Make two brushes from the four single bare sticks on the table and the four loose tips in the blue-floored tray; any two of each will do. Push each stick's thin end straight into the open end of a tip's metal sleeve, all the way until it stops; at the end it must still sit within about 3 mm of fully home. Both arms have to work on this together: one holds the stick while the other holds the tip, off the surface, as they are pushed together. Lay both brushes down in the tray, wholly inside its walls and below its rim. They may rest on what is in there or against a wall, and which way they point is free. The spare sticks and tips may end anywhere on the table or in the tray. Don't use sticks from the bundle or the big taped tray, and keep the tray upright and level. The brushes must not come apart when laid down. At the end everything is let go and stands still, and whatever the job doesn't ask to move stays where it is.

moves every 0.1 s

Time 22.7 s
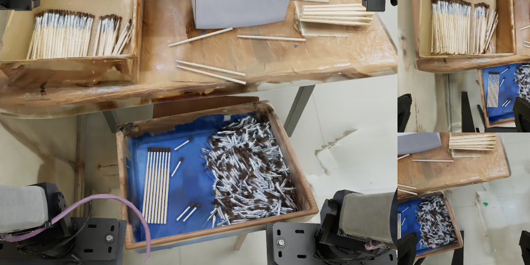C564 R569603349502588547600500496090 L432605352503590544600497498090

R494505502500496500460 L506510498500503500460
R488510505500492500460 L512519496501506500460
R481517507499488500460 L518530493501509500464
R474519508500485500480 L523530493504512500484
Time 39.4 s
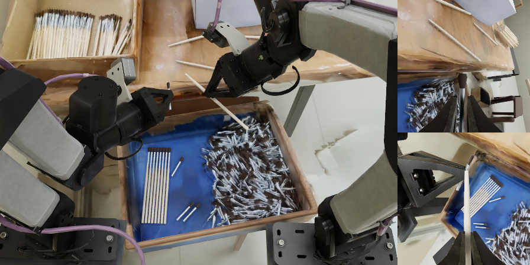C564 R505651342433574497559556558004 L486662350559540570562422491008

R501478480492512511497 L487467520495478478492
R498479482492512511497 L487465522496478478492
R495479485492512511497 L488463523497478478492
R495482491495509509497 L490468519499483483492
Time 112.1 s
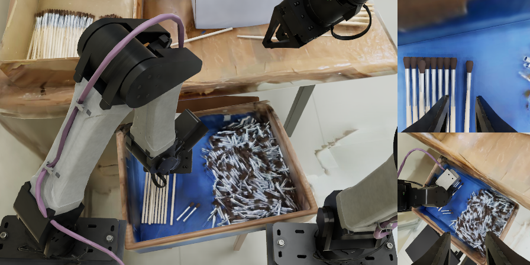C564 R530628354449585512569532565030 L485715341504592538600497495022

L489430500501498503500
L478432493499498505500
L462441482496499508500
L452448476495499510500
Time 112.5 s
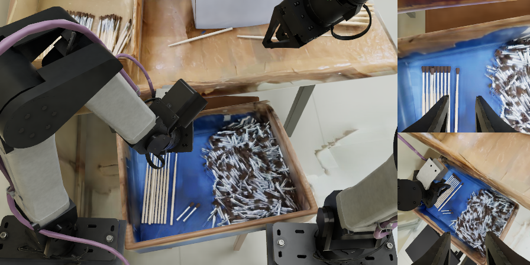C564 R530628354449585512569532565030 L485690343509590544600492495022

L452460476494499510500
L458470477493499510500
L469488481493499509500
L476500484493499508500
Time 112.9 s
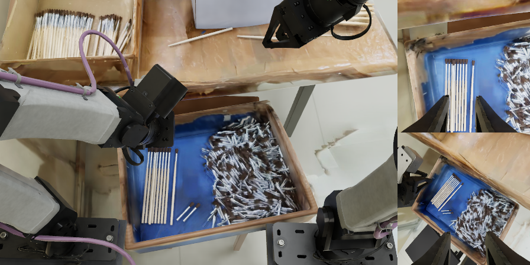C564 R530628354449585512569532565030 L477679339506590542600496496022

L483505488494500506500
L488504493496499505500
L490502495498499503500
L492501496499499503500
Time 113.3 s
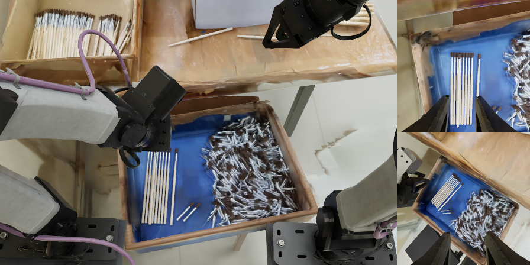C564 R530628354449585512569532565030 L476680337503592539600498495022

L492501497
L492501497
L492501497
L492501497
L492501497
L493501498
L495499499
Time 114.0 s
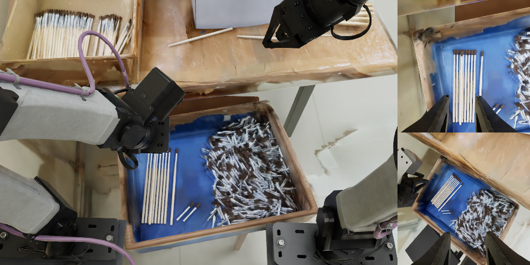C564 R530628354449585512569532565030 L475681336502593538600500495022

L496498501
L497498502
L498498502
L498498502
L498498502
L498498502
L498498502
L498498502
L498498502
L498498502
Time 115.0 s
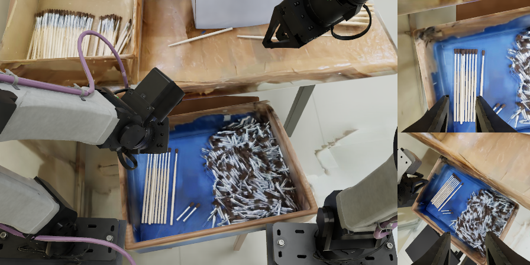C564 R530628354449585512569532565030 L474680336502592538600500495022

L498499502
L498499501
hold
hold
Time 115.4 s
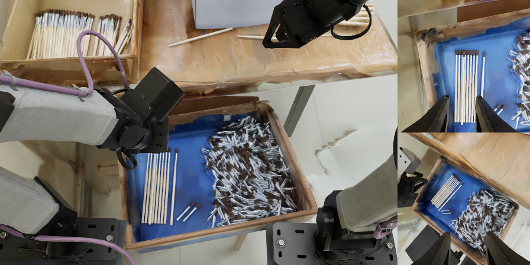C564 R530628354449585512569532565030 L474680336501592539600500496022

hold
hold
hold
hold
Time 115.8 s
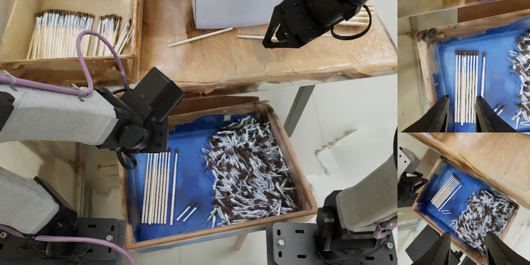C564 R530628354449585512569532565030 L474680336501592539600501496022

hold
hold
hold
hold
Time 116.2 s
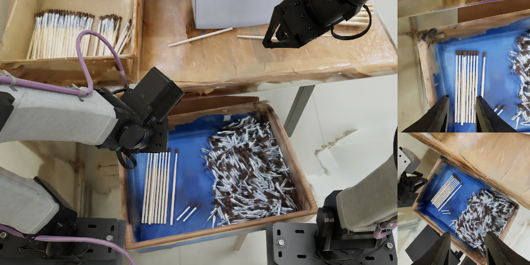C564 R530628354449585512569532565030 L474680336501592539600501496022

hold
hold
hold
hold
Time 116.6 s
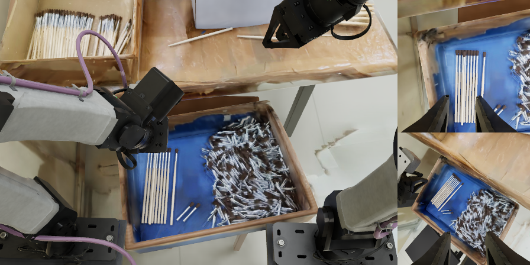C564 R530628354449585512569532565030 L474680336501592539600501496022

done
